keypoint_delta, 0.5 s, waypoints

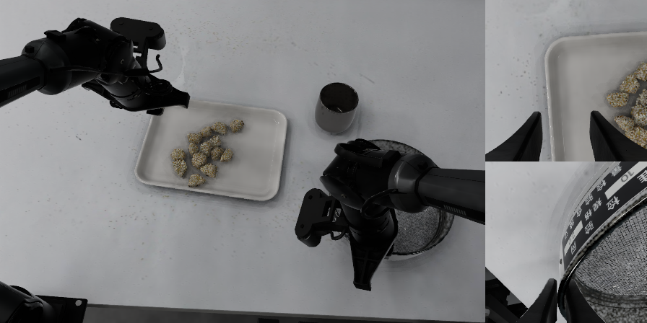R 209 661 230, 39 92 -8, 32 -5 95, 5. L -155 614 468, 8 93 36, 98 0 -22, 35. Camera 726, 0 87 50, 100 0 0

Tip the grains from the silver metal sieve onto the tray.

R513525495516490491511492481 L491527502498507487488506486
